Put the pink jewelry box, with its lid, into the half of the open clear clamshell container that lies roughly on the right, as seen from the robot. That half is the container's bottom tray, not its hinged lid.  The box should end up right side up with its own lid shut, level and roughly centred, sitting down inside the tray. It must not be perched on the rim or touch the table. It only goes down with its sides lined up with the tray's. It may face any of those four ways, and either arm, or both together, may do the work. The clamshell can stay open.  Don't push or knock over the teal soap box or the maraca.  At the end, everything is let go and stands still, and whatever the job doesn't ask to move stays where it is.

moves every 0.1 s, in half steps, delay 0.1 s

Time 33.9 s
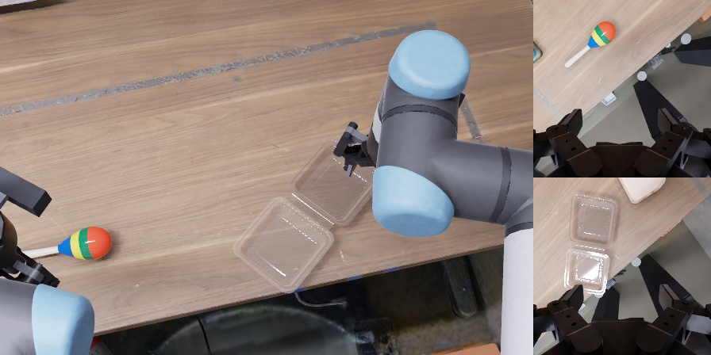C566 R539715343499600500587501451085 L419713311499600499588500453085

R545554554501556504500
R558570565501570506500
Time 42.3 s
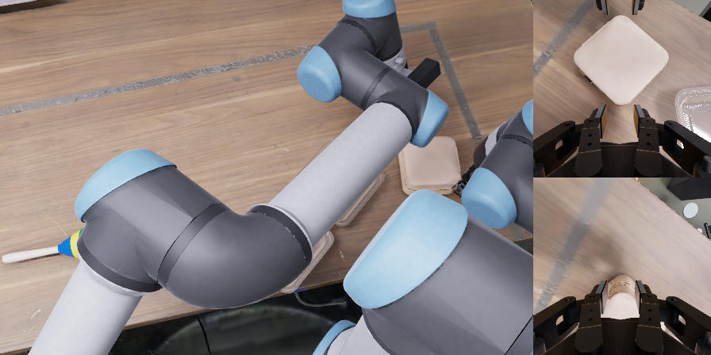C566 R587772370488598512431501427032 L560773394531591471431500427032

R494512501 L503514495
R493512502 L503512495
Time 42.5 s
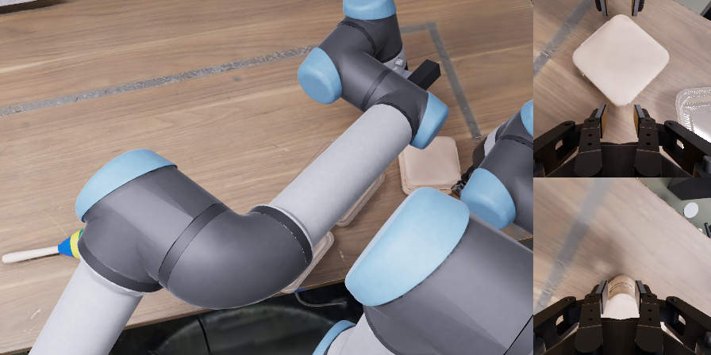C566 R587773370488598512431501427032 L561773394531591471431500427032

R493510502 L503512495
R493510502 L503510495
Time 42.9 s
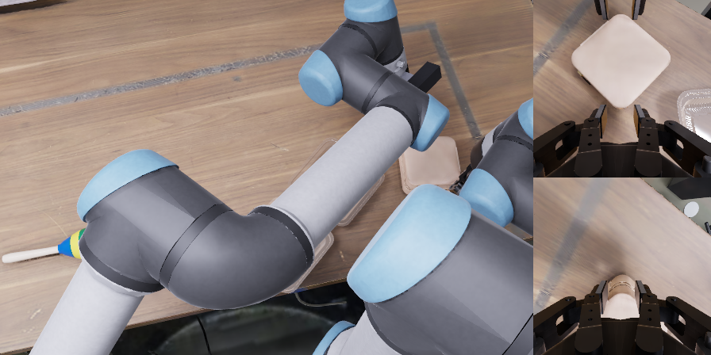C566 R586774370488598512431501427032 L561774394531591471431500427032

R493506502 L504506493
R493504502 L504504493
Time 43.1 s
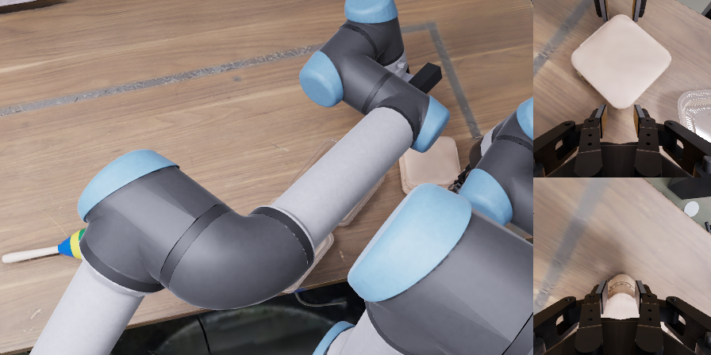C566 R586774371488598512431500427032 L561775394531591471431500427032

R493502504 L504502493
R493502504 L506500493
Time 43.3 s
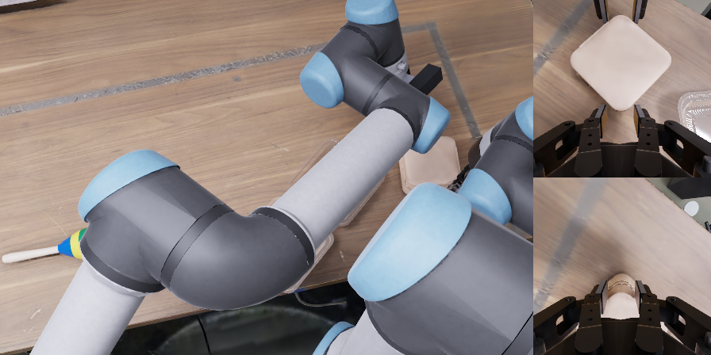C566 R585774371488598512431500427032 L562775393531591471431500427032

R493500504 L506498493
R492500506 L506496493
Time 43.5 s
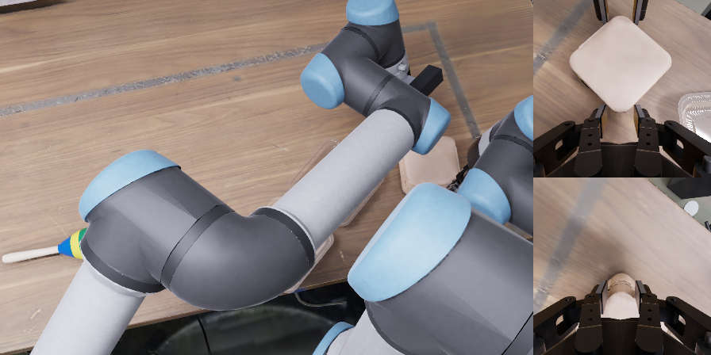C566 R585774371488599512431500427032 L562775393530591471431500427032

R493500504 L505496495
R493500504 L505496495
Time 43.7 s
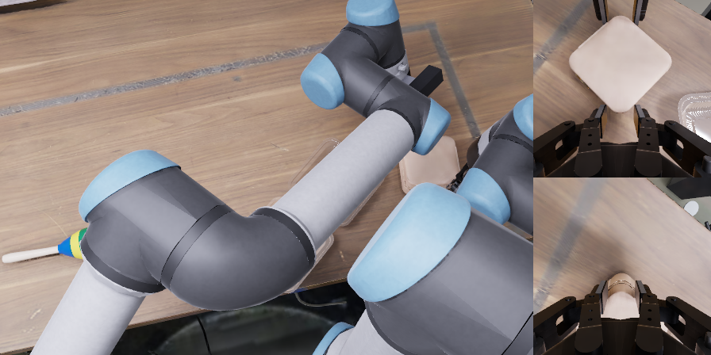C566 R585774371488599512431500427032 L562775393530591471432500427032

R493502504 L505496495
R495502505 L507496496
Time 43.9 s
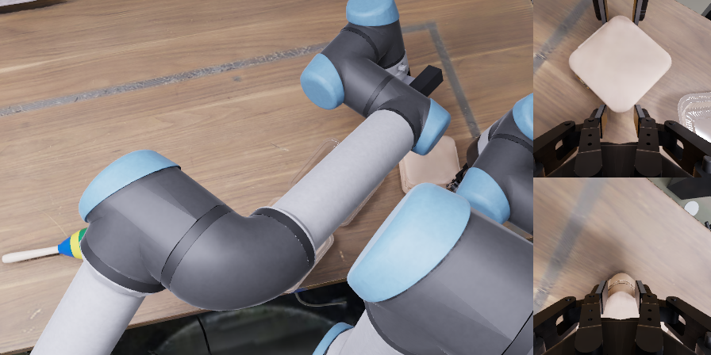C566 R585774371488599512431500428032 L562775393530591471432500427032

R495502505 L507496496
R493500504 L507494496
R493500502 L505496495
R493500502 L507496496
R493500502 L507496496
R493494504 L508486494
R493486504 L508476494
R493462504 L508452494
R493440504 L508430494
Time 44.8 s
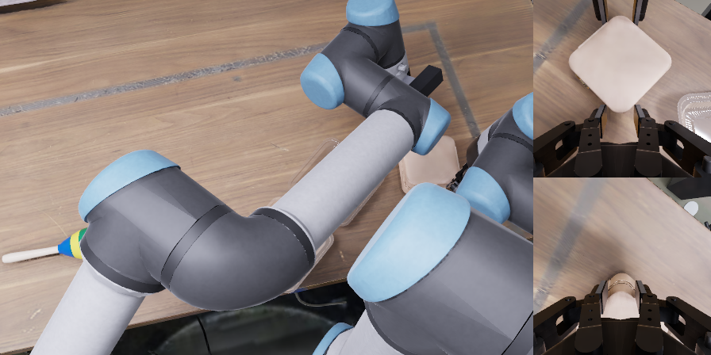C566 R585774371488599511431500427032 L562775393530591471432499427032

R491422504 L506412493
R489412504 L504402493
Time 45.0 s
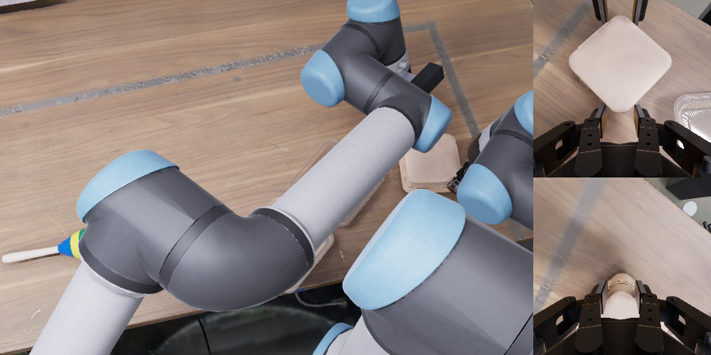C566 R585772371488599511431500427032 L562773393530591471432499427032

R485420503 L500410492
R481432502 L496422491
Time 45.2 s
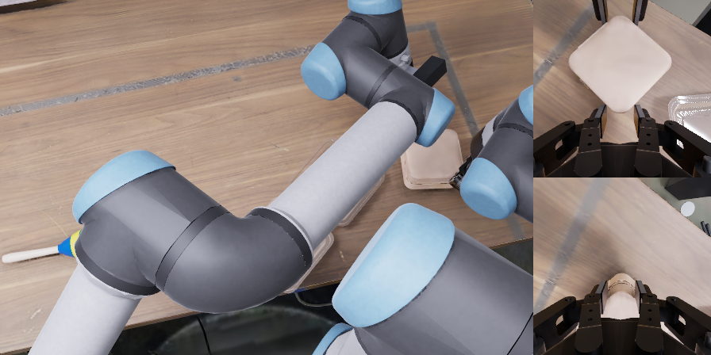C566 R585766371488599511431500427032 L561767393530591471432499427032

R481452504 L498442493
R485470505 L499460494
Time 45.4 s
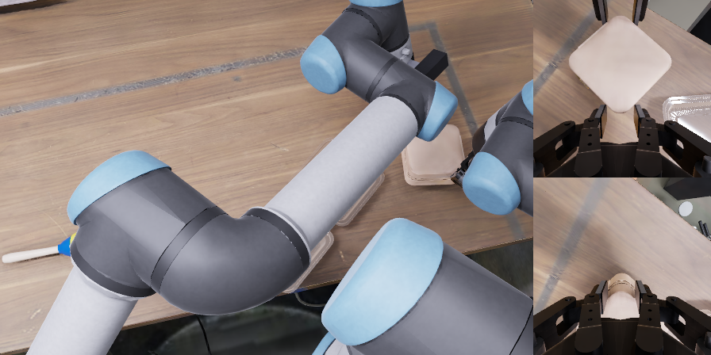C566 R584763371488599511431500428032 L561764392530591471432499427032

R488482505 L503472495
R490488506 L505480495
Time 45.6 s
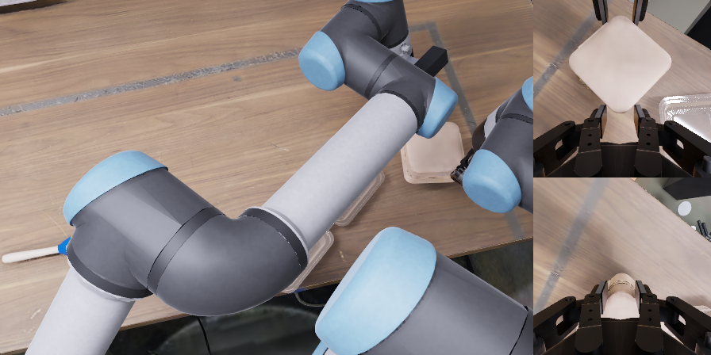C566 R583760371488599511431500428032 L560761392530591471432499427032

R493492504 L507482496
R493494504 L507484496
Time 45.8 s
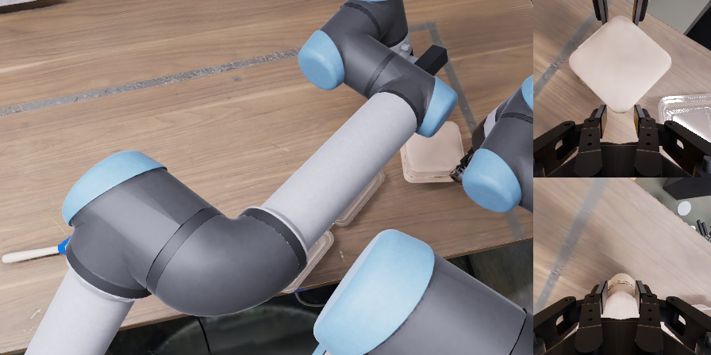C566 R583759371488599511431500428032 L560761392530591471432499427032

R493496504 L508486494
R493496504 L509486496
R493496504 L509486496
R493496504 L509486496
R493496504 L509486496
R484496506501494502500 L498486491500496498500
R478494507501488502500 L487486487500490498500
R470494507501482502500 L476484482500484498500
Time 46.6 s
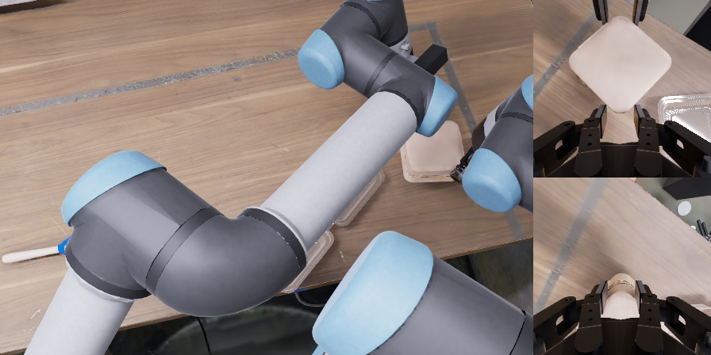C566 R583759371488599511431500427032 L559760392530591471432499426032

R465492508501478502500 L468484480500482498500
R470492507501482502500 L476484482500484498500
